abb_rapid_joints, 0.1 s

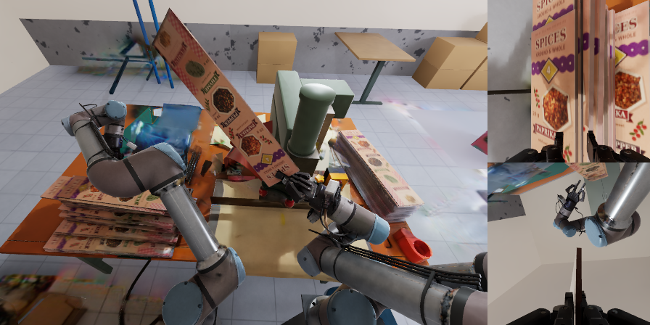R joints -53 -76 -152 61 115 21, 309 -33 450, 45 87 22, -88 40 25, 8. L joints -48 -141 -39 -125 123 129, 492 700 201, -72 7 -69, 68 -8 -73, 29. Camera -87 72 920, 68 1 -73, 4 -100 2
T_ROB_R: MoveAbsJ [-52.8,-75.8,-151.8,60.9,114.8,21.1], vmax, fine, tool0;
T_ROB_R: g_MoveTo 8.3;
T_ROB_L: MoveAbsJ [-48.0,-141.0,-39.2,-125.1,122.7,128.6], vmax, fine, tool0;
T_ROB_L: g_MoveTo 29.0;

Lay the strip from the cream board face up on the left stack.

T_ROB_R: MoveAbsJ [-51.5,-76.0,-151.3,58.4,114.4,21.2], vmax, fine, tool0;
T_ROB_R: g_MoveTo 0.0;
T_ROB_L: MoveAbsJ [-47.2,-141.8,-35.8,-128.4,120.4,128.9], vmax, fine, tool0;
T_ROB_L: g_MoveTo 28.8;
